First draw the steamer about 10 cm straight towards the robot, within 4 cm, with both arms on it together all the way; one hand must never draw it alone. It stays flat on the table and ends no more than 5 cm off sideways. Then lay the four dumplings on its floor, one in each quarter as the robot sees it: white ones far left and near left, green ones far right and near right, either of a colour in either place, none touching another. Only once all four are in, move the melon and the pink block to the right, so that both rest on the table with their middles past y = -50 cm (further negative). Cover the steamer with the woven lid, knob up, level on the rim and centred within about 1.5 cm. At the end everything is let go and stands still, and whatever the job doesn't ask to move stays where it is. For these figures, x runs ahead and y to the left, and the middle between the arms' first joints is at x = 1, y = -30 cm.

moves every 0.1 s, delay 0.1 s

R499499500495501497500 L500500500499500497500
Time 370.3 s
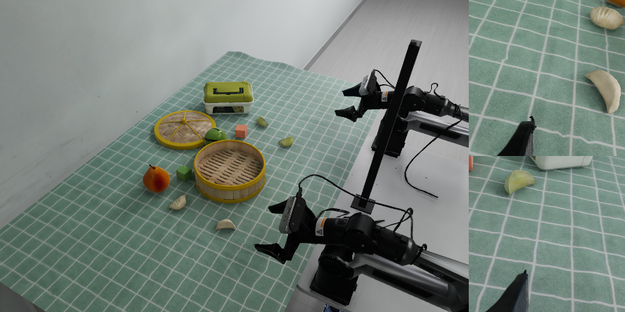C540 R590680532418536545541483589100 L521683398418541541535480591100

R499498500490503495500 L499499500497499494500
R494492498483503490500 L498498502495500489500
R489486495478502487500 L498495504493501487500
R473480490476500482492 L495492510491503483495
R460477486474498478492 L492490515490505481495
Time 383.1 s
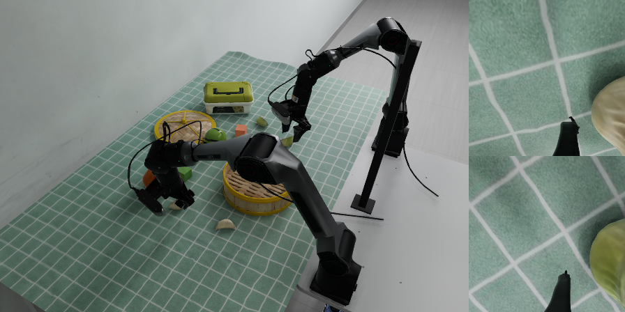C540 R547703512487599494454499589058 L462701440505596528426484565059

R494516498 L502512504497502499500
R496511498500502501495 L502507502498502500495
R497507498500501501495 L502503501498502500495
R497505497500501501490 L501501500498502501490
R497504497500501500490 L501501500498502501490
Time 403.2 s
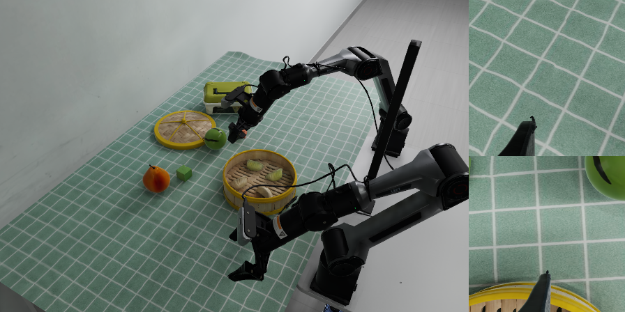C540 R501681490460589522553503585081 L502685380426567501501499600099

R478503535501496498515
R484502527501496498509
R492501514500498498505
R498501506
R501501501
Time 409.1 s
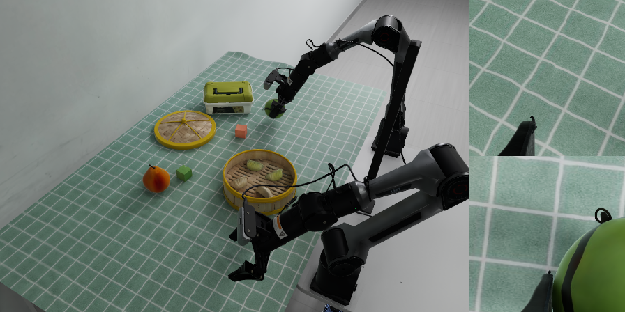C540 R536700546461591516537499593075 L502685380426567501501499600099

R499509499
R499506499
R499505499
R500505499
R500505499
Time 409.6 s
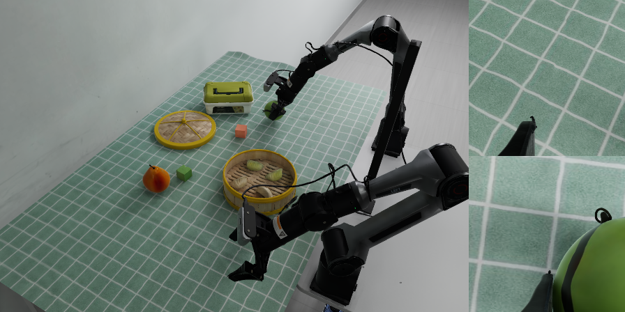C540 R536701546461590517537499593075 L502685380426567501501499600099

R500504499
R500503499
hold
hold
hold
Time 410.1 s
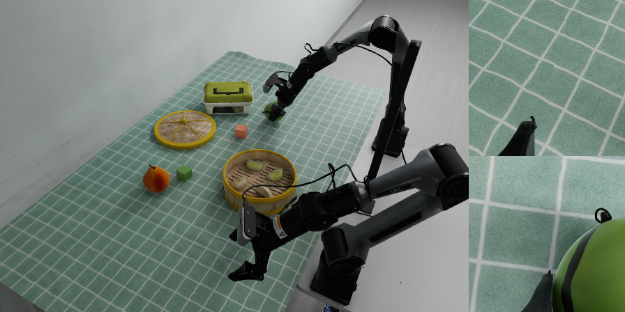C540 R536702546461591516537499593075 L502685380426567501501499600099

hold
R500500500500499500526
R500500500500499500526
R500500500500500500516
hold
hold
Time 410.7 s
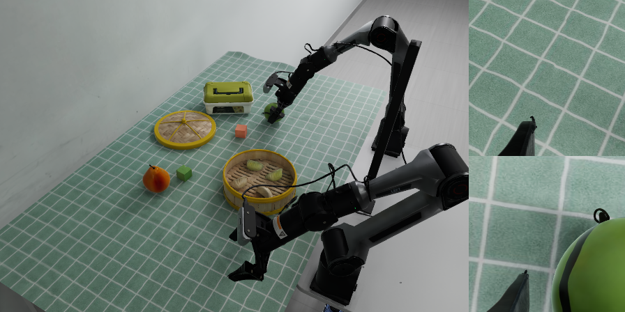C540 R536702546461591516536499593100 L502685380426567501501499600099

hold
hold
R500488500
R500477500500502500500
R492460492499500499500
R483445485499499499500
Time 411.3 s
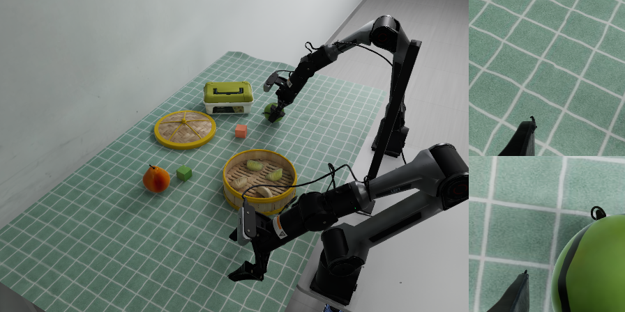C540 R536700546462591515538500593100 L502685380426567501501499600099

R466454469497497495495
R454468455495496491495
R452485451494496488490
R456496452495497487490
R467500462497499488490
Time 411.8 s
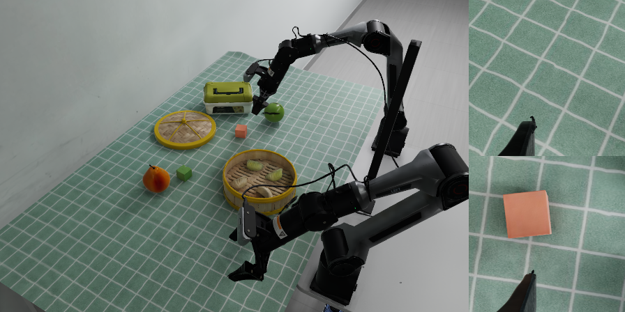C540 R518686532468594509534503594090 L502685380426567501501499600099

R475499470498500491490
R487497483499500494490
R496496493500500497490
R501496498501500498490
R501496499501500499492
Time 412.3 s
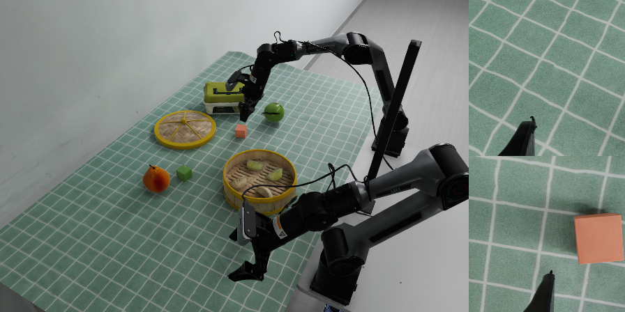C540 R510688523477597506534503594071 L502685380426567501501499600099

R501496499
R501496499
R501496499
R500497499
hold
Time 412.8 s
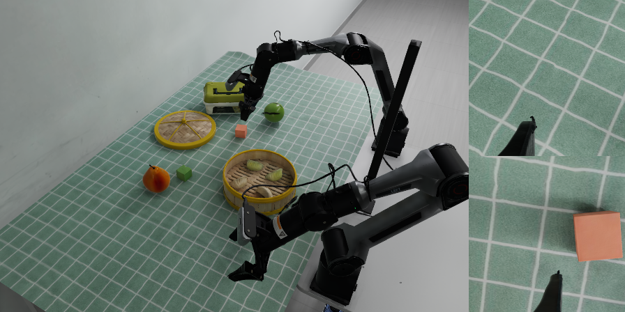C540 R510687523478597507534502594066 L502685380426567501501499600099

hold
hold
hold
R498509501500498499500
R496517501500497498500
R494529502500496496500
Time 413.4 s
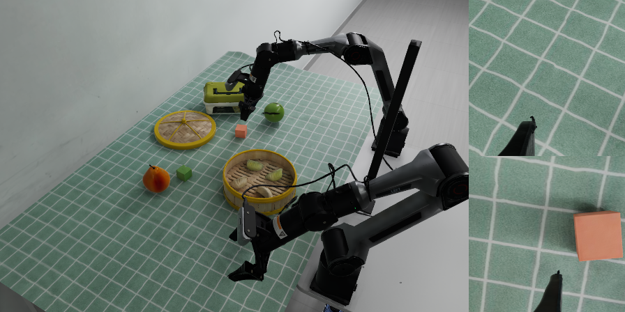C540 R510688523479598507534501594066 L502685380426567501501499600099

R491536503500494496500
R489536503500494497500
R488533503499494498500
R489527503499495499500
R490522503499496500500
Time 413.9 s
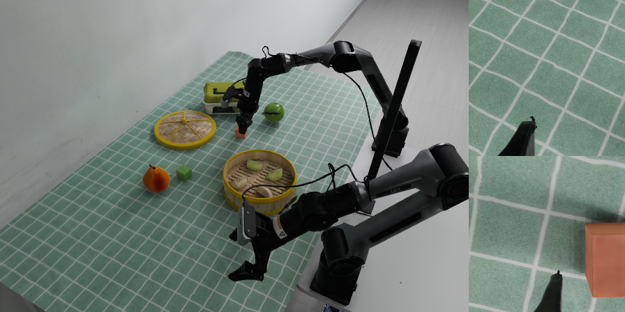C540 R508703523487599506526498596066 L502685380426567501501499600099

R492516502499497501500
R493512502
R494506502499499502495
R494503502499499502495
R495501502499500502490
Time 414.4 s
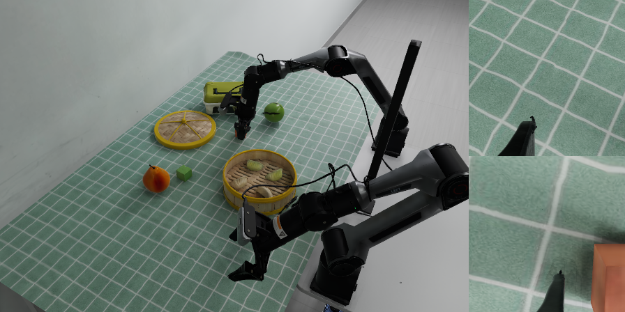C540 R507708523488599506524498597062 L502685380426567501501499600099

R496500501499500502490
R497500501499500502490
R497500501499500502490
R497500501499500501490
R499501501499500501490
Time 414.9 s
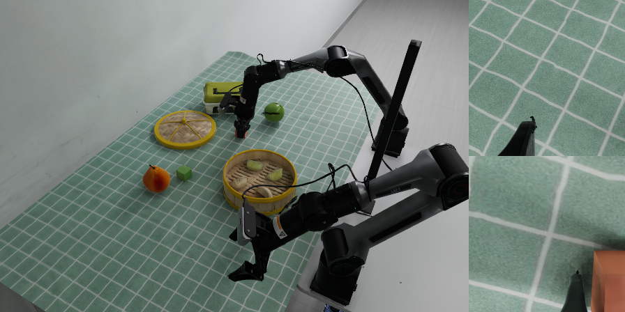C540 R506708524486599505524498597044 L502685380426567501501499600099

R499501500499500500490
R500500500500500500490
R501500500500500500490
R501500500500500500490
R500500500500500500490
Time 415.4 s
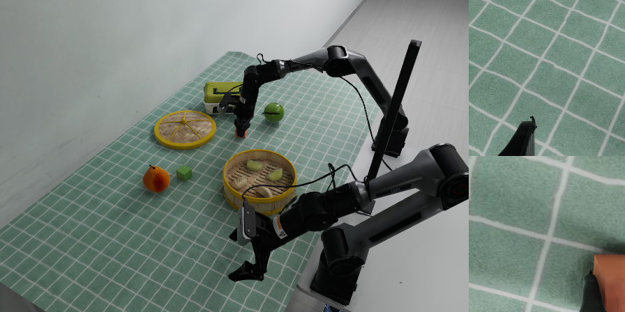C540 R506708524486599504524499597032 L502685380426567501501499600099

R500500500500500500495
R501500500500500500495
R501500500500500500495
R500500500500500500505
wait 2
R501489500500500502500
R501478500500499503500
